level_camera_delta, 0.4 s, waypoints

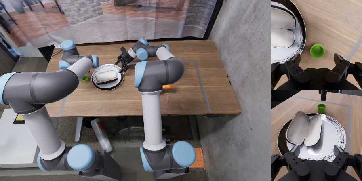R -164 982 804, -72 63 -29, -37 0 93, 84. L -422 957 730, 0 100 0, -90 0 -44, 85. Camera 1042, -2 86 52, 100 2 0

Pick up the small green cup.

R500500500500500500501 L499560501500500500501
